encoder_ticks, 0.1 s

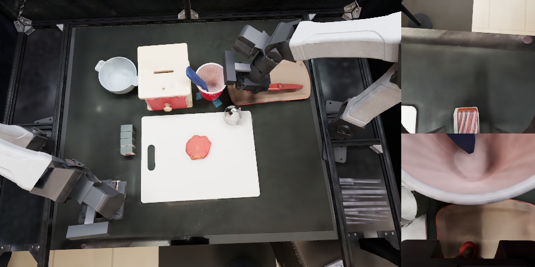R joints -19 96 58 -42 -9 -31, 150 -217 26, -3 23 -97, 100 -1 -3, 20. L joints -44 88 50 -39 18 53, -157 237 19, -37 -2 -93, -6 100 0, 62. Camera -165 -30 735, 24 0 -97, -6 -100 -1
1828,3139,2710,1571,1950,1695,20,1543,3055,2618,1607,2249,2655,62

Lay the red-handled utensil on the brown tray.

1828,3139,2710,1571,1950,1695,38,1543,3055,2618,1607,2249,2655,20
